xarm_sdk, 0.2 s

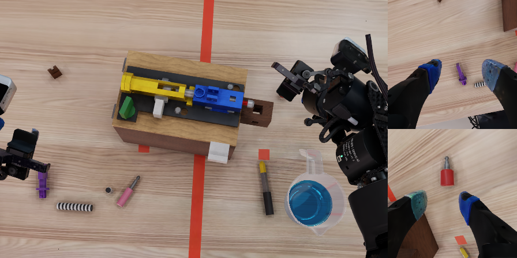R 395 -160 62, 39 17 -90, -43 -83 -35, 36. L 269 261 181, 47 -9 -88, -26 -96 -4, 46. Camera 128 1 819, 24 1 -97, 6 -100 0
right.set_servo_cartesian([394.5, -160.3, 62.3, -159.1, -14.4, -32.9])
right.set_gripper_position(324)
left.set_servo_cartesian([269.4, 261.2, 180.6, -177.3, -28.7, -16.5])
left.set_gripper_position(413)

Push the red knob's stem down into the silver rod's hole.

right.set_servo_cartesian([390.6, -157.7, 59.1, -159.3, -14.1, -33.2])
right.set_gripper_position(332)
left.set_servo_cartesian([269.5, 261.2, 180.7, -177.2, -28.7, -16.6])
left.set_gripper_position(419)
